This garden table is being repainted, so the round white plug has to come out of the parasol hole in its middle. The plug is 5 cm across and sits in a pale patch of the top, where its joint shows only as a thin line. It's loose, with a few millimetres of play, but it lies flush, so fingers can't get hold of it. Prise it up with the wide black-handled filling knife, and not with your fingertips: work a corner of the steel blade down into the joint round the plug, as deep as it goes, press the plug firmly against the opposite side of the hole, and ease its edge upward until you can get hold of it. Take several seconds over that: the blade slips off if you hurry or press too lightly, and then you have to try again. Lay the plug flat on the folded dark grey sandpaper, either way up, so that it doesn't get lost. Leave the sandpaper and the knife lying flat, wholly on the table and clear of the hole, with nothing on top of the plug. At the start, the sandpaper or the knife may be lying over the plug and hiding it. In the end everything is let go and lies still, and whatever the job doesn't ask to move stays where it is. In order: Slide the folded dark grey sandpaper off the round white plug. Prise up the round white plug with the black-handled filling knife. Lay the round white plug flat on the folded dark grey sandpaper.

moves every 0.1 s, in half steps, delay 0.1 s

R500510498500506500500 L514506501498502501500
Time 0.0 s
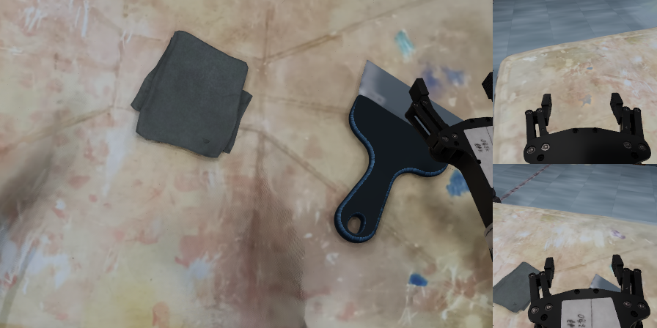C566 R593647327482524595598496519070e578677205 L431652339531528591595498468070e430676216

R502518499498510501500 L529510501495506503500
R499534498497516503500 L553516501493510504500
R501544496498520501500 L567520502492512508500
R495544497497518503500 L565518503492512506500
R495542497495518503500 L565518503492512506500
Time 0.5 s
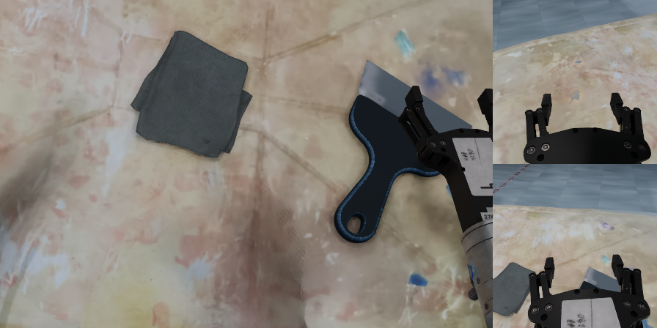C566 R596653327495525597600497506070e570678202 L442656339536535587592500462070e429676217

R497542497495520503500e461500472 L567522504492512508500
R497546495497522503500e466498469 L573522503490512508500
R495548495497522503500 L573522503490512508500
R493550494495520503500 L573520503490514506500
R495548497495520503500e472496479 L571524503490514506500
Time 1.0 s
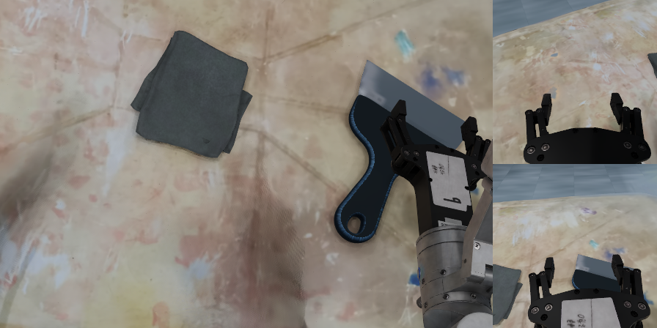C566 R597663326513528595599499487070e560678197 L457661340541543580589502454070e429676221

R497550497495522503500e482494479 L569524502492514508500
R495552497495520503500 L571524503490514508500
R493550496497520505500 L571524503490512508500
R497556497497520503500 L571522505492512508500
R497560497497518503500e499496487 L573522503490514508500
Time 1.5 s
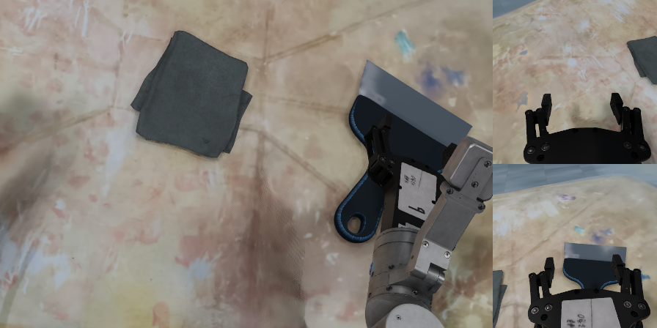C566 R598675325533531589594499465070e551677194 L476668340547554570582502443070e429675230

R497564497495516503500e514498485 L573522503490512508500
R497564497494512501493 L573522503490512506500
R494568499497510503493 L576524502490514506500
R497568497498510501495e512500493 L574522501488514505500
R497554495496508501500e531502491 L580518501489512503500e575500530
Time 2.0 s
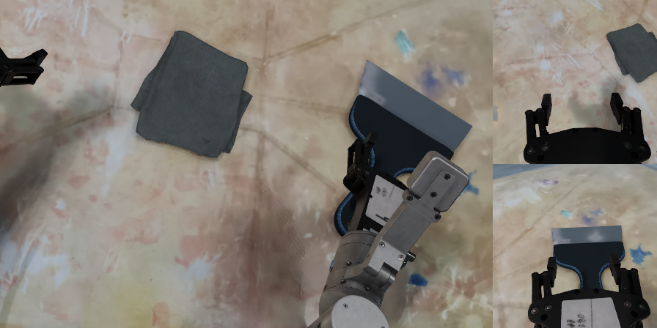C566 R599688324544533584589500454065e549676193 L491674341549562561576503435070e436675238

R494536499 L580520503491512504500
R496526501500502500500 L578522500490514506500
R496520499 L571526503493510504494
R496510499e543500494 L573526503493508502495
Re558500491 L572530501495506503500
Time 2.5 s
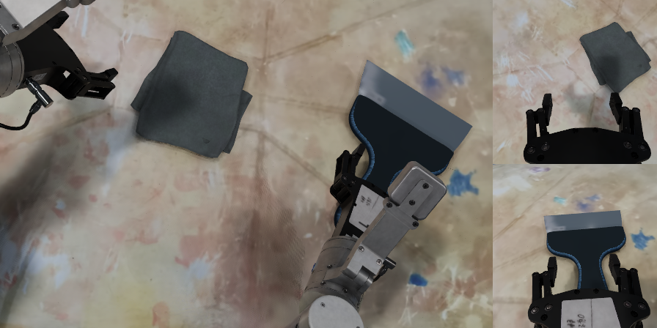C566 R599697323548535581586501449064e553677192 L510681341552569550569501427067e451673245

R496500501 L569532502498504501490
R493502502 L570536500498502500491e543496494
R496502501e533498498 L566538499498502500494e539496493
Re546498497 L540524497
L538520497498502500491
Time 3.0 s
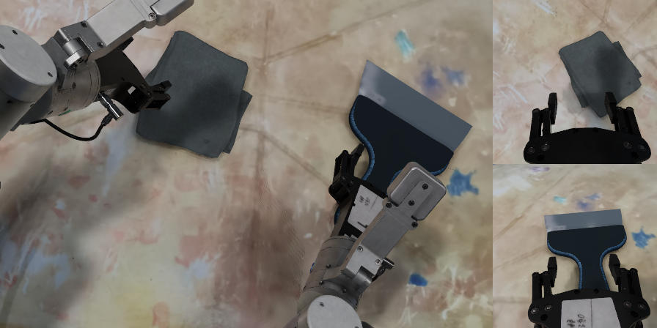C566 R599697323547535581586501449064e561677190 L526688342552571548567500426057e461672245

L537522501500500500491
L542524498500500500494
Re537496499 L532520497
Re541496500 L527514498
L520508501
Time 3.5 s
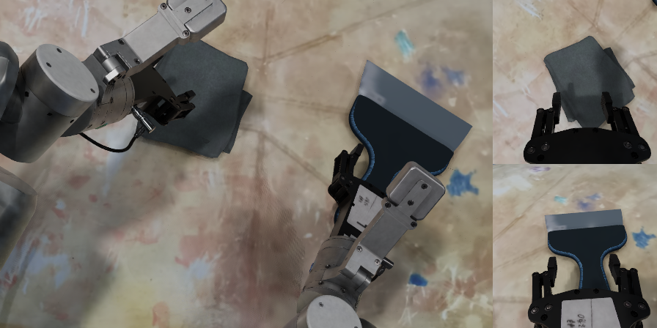C566 R599697323547535581586500449064e566676190 L533694342552571548568500426048e465672245

L516508500
L516506500
L516506500
Re522498501 L514506501
Re522498501 L514506501
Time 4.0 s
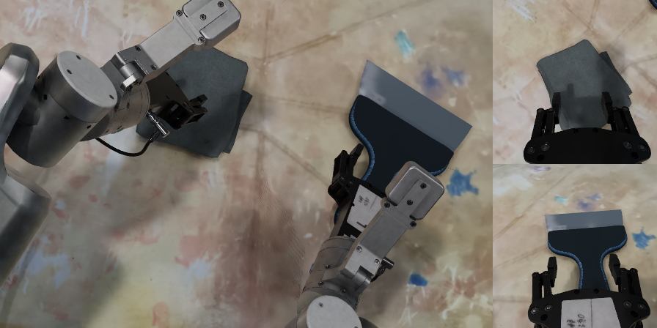C566 R599698323547535581586500450064e568676190 L537696342552571548567500426048e465671246

L512504501
L508500500
L504498499e492498506
L504498501e492498506
hold
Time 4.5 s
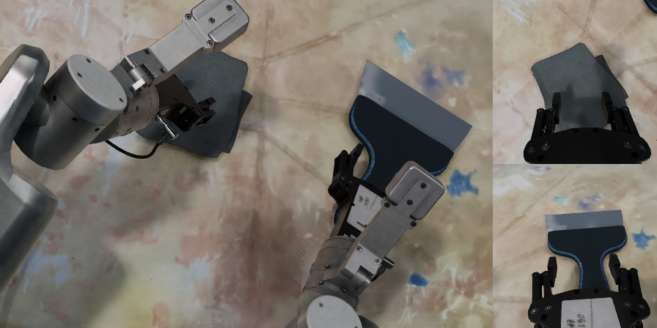C566 R599698323547535581586500450064e570676190 L539696342553571548567500426048e465671247

hold
hold
hold
R507510504 L509512504
R515518508500496500500 L518526511
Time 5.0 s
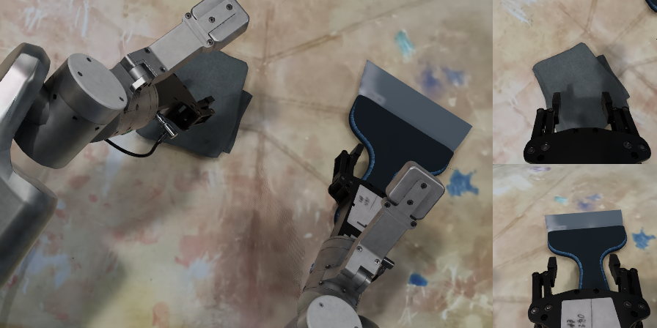C566 R599698323547535581586500450064e571676190 L539697343552571548567501426048e464671248

R520528511 L530536513
R529526509500496500500 L529538515
R527524509 L526534512
R524516504499498498500 L519524509
R517516504 L513518505
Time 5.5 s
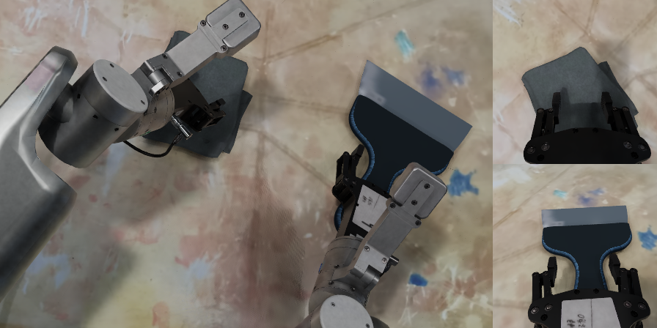C566 R602704326544535583588501453064e574675192 L545705346552571548567500426048e465669251

R517516506 L509518504
R516516504 L508518502e486494517
R514508503500500500500 L506512501e481494518
R510508502 L497510505
R510510502 L497508503
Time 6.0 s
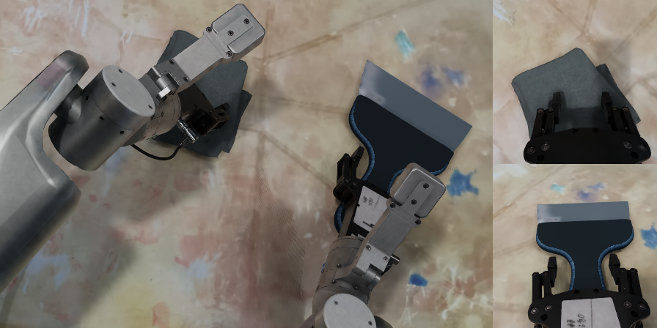C566 R604708327543535583589500454064e575675193 L547709347552571547567500426048e463668254

R508512500 L498510501
R506510501 L498508500e482496514
R504508501 L496508499e477494517
R504506501500500500460 L494508499
R502504499500500500460 L496508499
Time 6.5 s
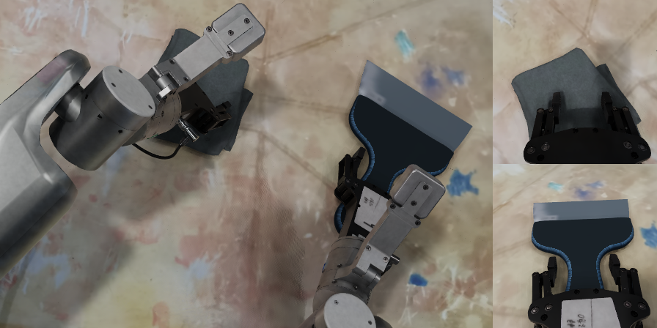C566 R605710327543535583589500454064e575676194 L547709347553570548567500426048e461667256

R500504498500500500460 L496508499
R500504498500500500460 L496508499
R500506498500500500460 L496506499
R500506498498500500460 L496506499
R500506498 L496506499
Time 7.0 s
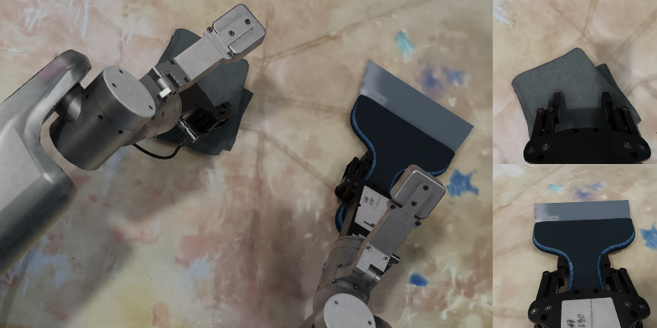C566 R605709328543534584589500454043e575676194 L547709347553570548567500426048e461667256

R500504498 L496506499
R501504496 L496506499
R500504498 L496506499
R500504498 L496506499
R500504498 L496506499
R500504498 L496506499
R500504498 L496506499
R500504498 L496506499
L496506499
L496504499
L496504499
L496504499
R500488498 L496504499
R500472498 L496504499
R495450503499492496490 L488504499
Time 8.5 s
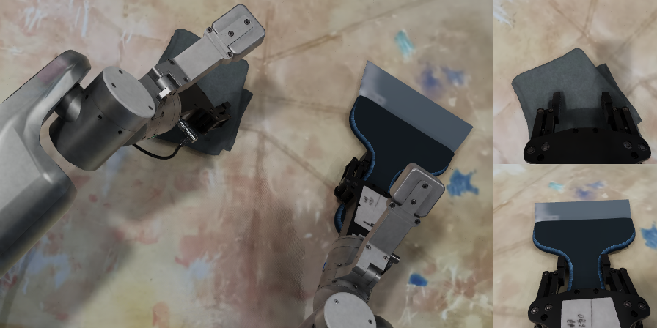C566 R605710328543535583589500454043e575676194 L547709347553570548567500426048e460667256

R495430511501488488490 L478502499e469500509
R491432519503480480490 L460504496e453502507
R482446522500474475490 L447504498
R472460522496470474490 L443504499
R470460524496468474490 L446504495
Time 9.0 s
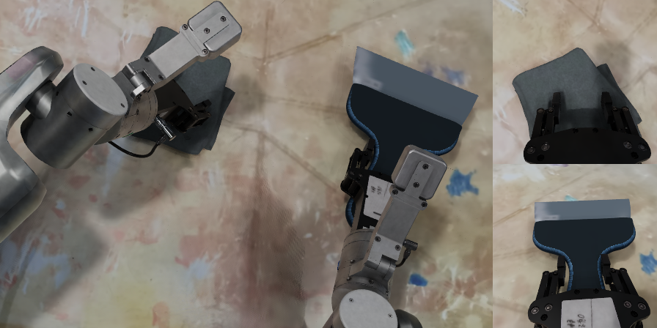C566 R602700329534535587594486469043e584672192 L540709347553570548567500426048e452667257

R471458526498468473490 L446504495
R471456526498468473490 L445504497
R469458525496468474490 L445504497e448498496
R472458524498468473490 L443504497e448496496
R469456525498468473490 L443504499
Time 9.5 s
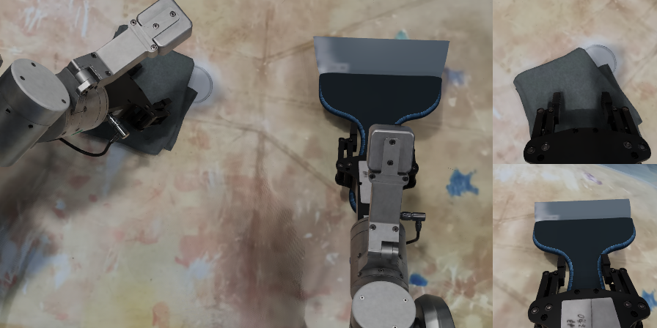C566 R595694334517535592593464496043e598666195 L528709346553570548567500426048e442668255

R468458523498468475490e546470523 L446504495
R469456525498468473490e545470527 L446504495
R472460524498470473490 L446504495
R470458524498468473490 L445504497
R468458523496468474490 L445504497
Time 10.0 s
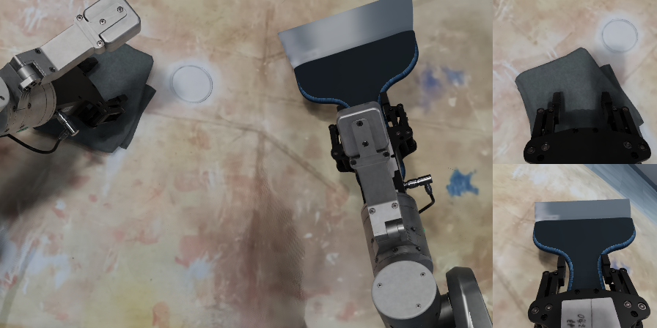C566 R589688338500538592580445523043e610658201 L515709345553570548567500426048e431668252

R470458524496468474490 L445504497
R470458524498468473490 L446504495
R470458524498468473490 L456504496
R470460524498468475490 L466504496
R472460524498468475490 L482490498
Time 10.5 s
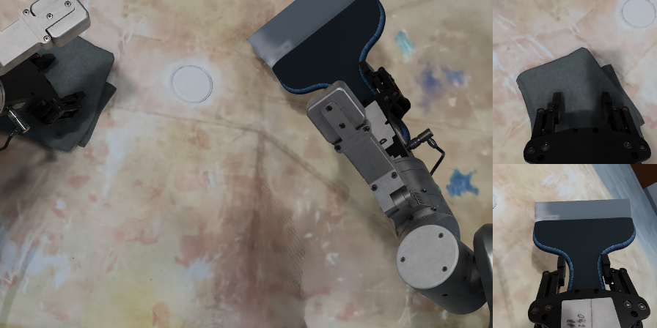C566 R583683342486545588560433544043e618649209 L505709345553570548567500426048e423666250

R474462523498470473490 L492478498
R472460524498470473490 L504454499
R470460524498468475490 L512432503
R472460524498468475490 L515430508503502497500
R474460523498468475490 L513444507
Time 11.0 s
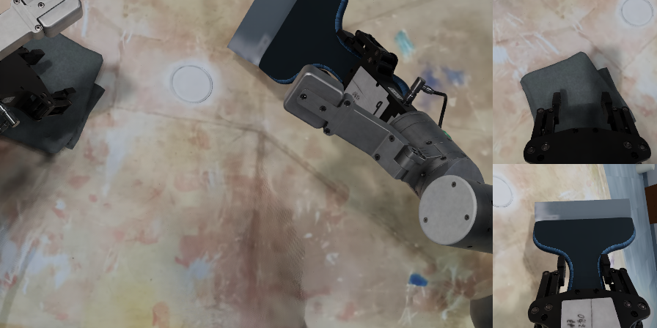C566 R575677347474556579526426562043e622642221 L502703344551572547568500426048e421665250

R472460522498468475490 L511464505
R472460524498470475490 L512476503505502495500
R472462524498470475490 L510484500
R474464521499474479490 L508486500e490492506
R480470516499480485490 L508486500e492490508
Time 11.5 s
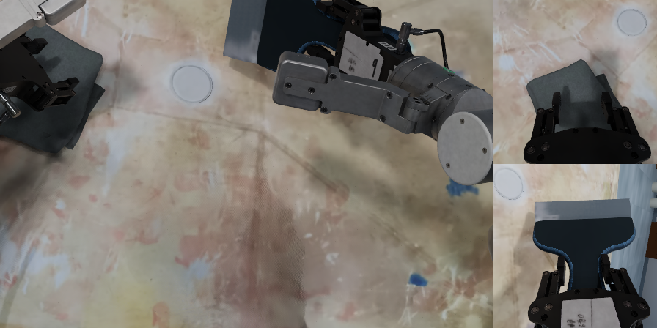C566 R570671351468566567493427568043e620638233 L502699344552572547567500426048e421664251

R483476512499484487490 L508486502
R485480511499486487490 L508490502
R485480511501486488490 L506494499
R487482509500486490490 L504496501
R490484508500488492490
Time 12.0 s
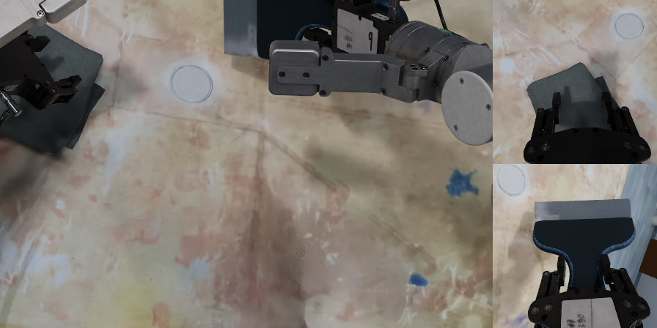C566 R567667353467571562478430568043e618636240 L503698345552571547567500426048e420664252

R490484508502490492490
R488484507500490492490 Le490490508
R491488504501492494490 Le490490508
R495490503503496497490
R498494501
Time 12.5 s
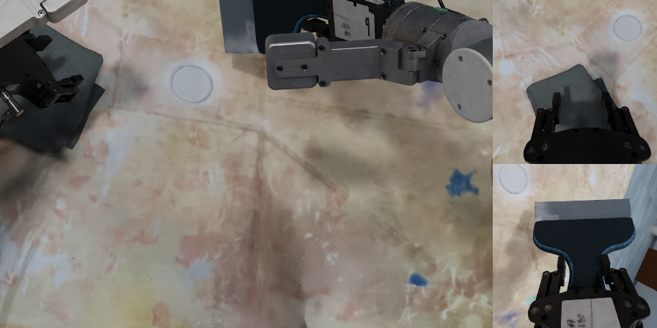C566 R565665354467574558469433568043e617635244 L503697345553570548567500426048e419662253

R498494500
R498492501
R496494501
R498496500
R498498500
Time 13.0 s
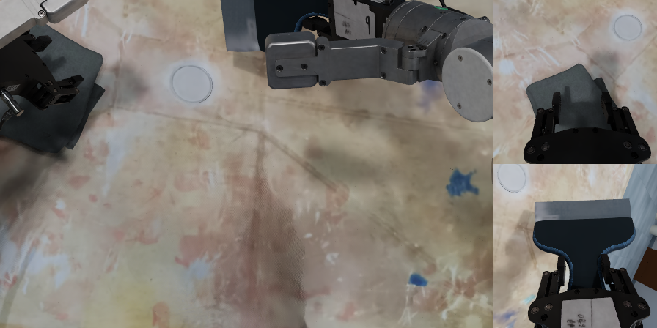C566 R565665355467574559469433567043e617635244 L503697345553570548567500426048e419662253

R498498500
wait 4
R493508496503500497490 L515498497
R483518494506500493490 L528498494
R474534490506500493490 L557496487498500500508
R474542488504502493490 L572496484498500500508
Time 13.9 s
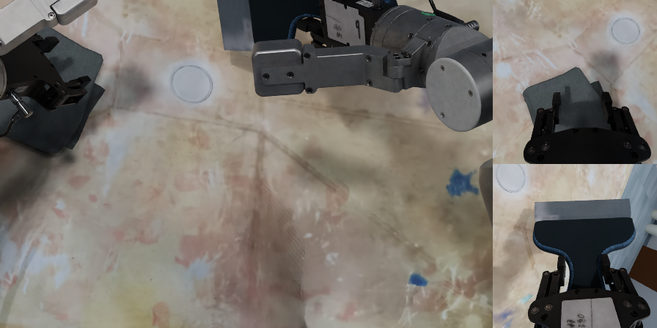C566 R563666354470573561466432565043e617635244 L506697344552571548567501426049e421663254

R478536489503500495490 L567494485500502500506
R483524492 L563494486500502500510
R493516496 L569494486500500500509
R496514499 L572494484499502498506
R498508500 L570502492499502498506e541498518
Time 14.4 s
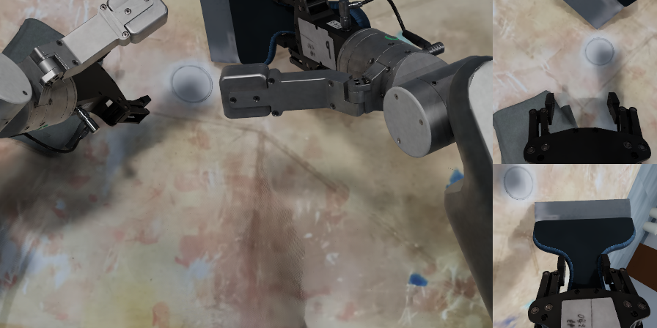C566 R560673353472572563464431563043e616638242 L522696341552571548567500426064e433666256

R498506500 L559510502500500500505e536494521
L551510502
L537512507
L526514512
L521514513
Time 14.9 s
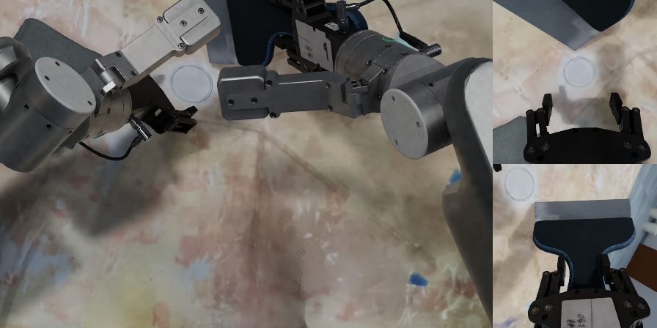C566 R560673353472572563464431563043e616638242 L534699342552571548567500426069e441666259

L519512509
L517508508e502486519
L513506505e497486520
L506506510
L506508508
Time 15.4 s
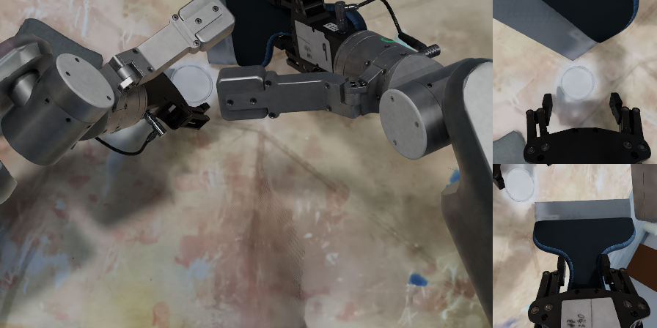C566 R559673353472572563464431563043e616638242 L537701345553571548567500426069e443663262

L509508506
L512506503
L508502502
L506498499e498494508
L507498498e496494507
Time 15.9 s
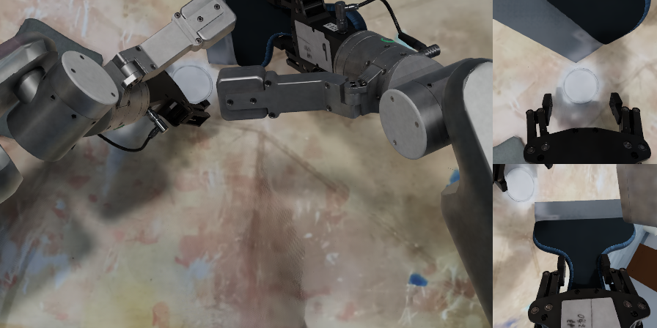C566 R559673353472572563464431563043e616638242 L538703346552571547567500426069e444663263

hold
hold
hold
hold
R502504499
R503506497
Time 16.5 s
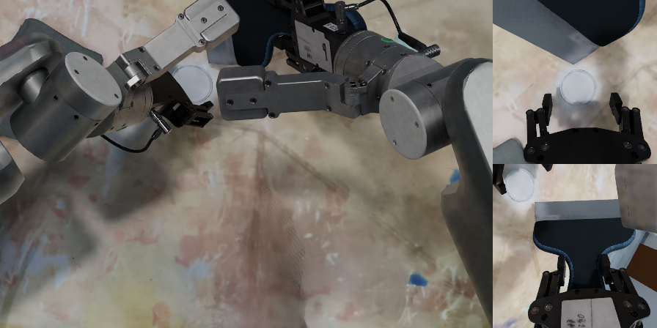C566 R559674353472572563464431563043e616638242 L539703346552571548567500426069e444662264

R506510493
R508512494
R505512495
R501510496
R500508498
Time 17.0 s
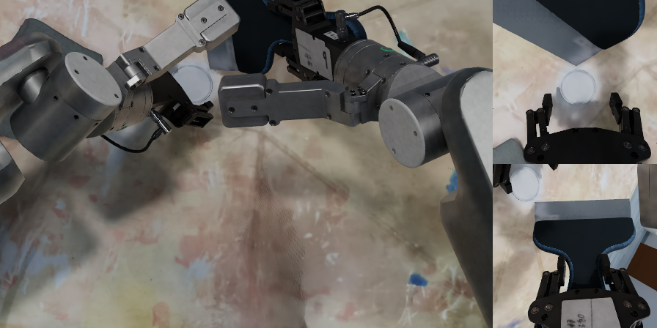C566 R561676352472572563465431563043e617639241 L539703346553571547567500426069e444662264

R500510498
R499510496
R499512494
R498512493
R496512491
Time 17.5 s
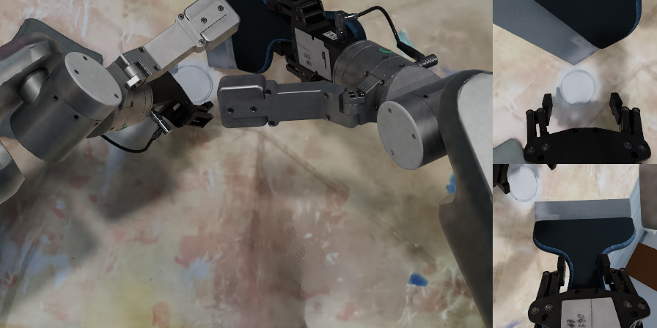C566 R560676352472571564465430562043e617639240 L539703346553571547567500426069e444662264

R495512488
R495512488
R493514488
R493516488
R495518488
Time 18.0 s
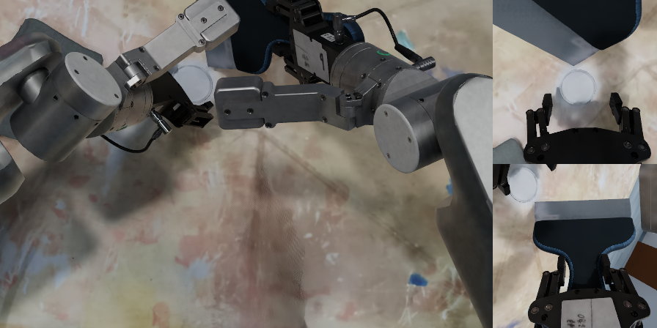C566 R560676352473571565465430562043e617639240 L539703346553571547567500426069e444662264

R497520489
R495522488494498501490
R495522488494498501490
R495522488491498502490
R495524486491498504490
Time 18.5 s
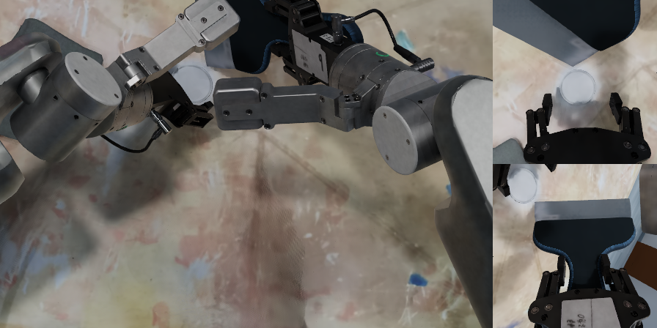C566 R560676352472571565465430562043e617639240 L539703346553571547567500426069e444662264

R493524486491498504490
R492524484489498503490
R492524484489498503490
R490524483489498503490
R490524483491496502490
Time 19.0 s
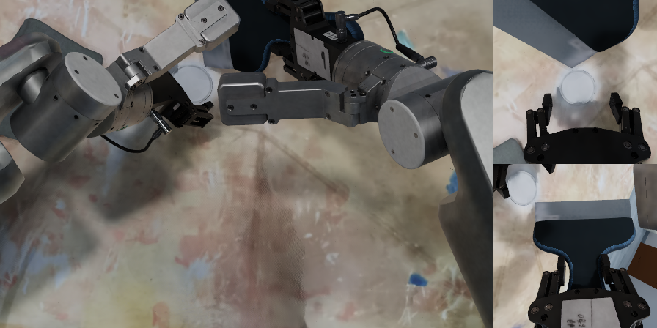C566 R560676352471571564467430563043e617639240 L539703346553571547567500426069e444662264

R492524484492496500490
R494524484492498500490
R494524484492498500490
R494522484492498500490
R494522484492498500490
R494522484492498500490
R494522484492498500490
R494524484492498500490
R494522484492498500490
R494522484492498500490
R494522484492498500490
R494522484492498500490
R494520484494498499490
R496518485495498497490
R497514487497498495490
